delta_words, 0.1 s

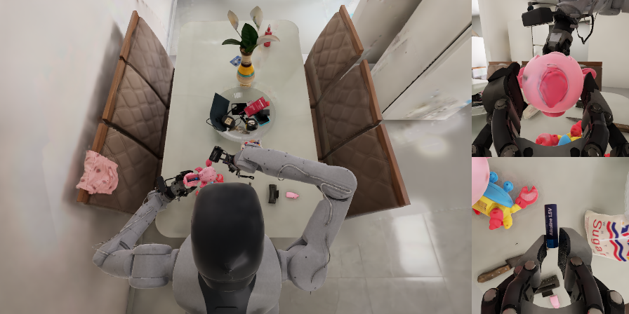R -38 1024 385, -34 91 24, 39 -10 91, 13. L -215 1011 304, 80 -52 31, 36 0 -93, 68. Camera 1237, -1 93 38, 100 1 0

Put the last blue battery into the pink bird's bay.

R left 19 up 59 near 5 tipaway 2 ccw 10 tipright 2 close 13 L right 0 tipaway 0 close 41
